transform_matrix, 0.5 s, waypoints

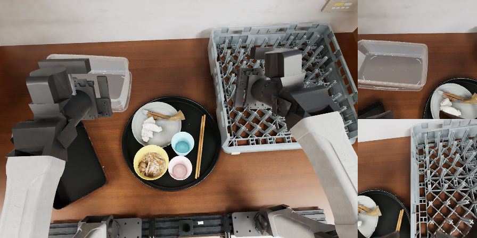R 343 -182 222, 62 10 -78, 0 -99 -13, 59. L 336 238 255, 75 -2 -66, -3 -100 0, 74. Camera 69 22 794, 36 -2 -93, -5 -100 0
right matrix: 0.783 0.004 0.622 0.343 -0.075 -0.992 0.101 -0.182 0.618 -0.126 -0.776 0.222; gripper: 0.059
left matrix: 0.656 -0.028 0.755 0.336 -0.018 -1.000 -0.021 0.238 0.755 0.000 -0.656 0.255; gripper: 0.074

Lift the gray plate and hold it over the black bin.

right matrix: 0.924 -0.091 0.371 0.327 -0.192 -0.950 0.245 -0.116 0.330 -0.297 -0.896 0.177; gripper: 0.042
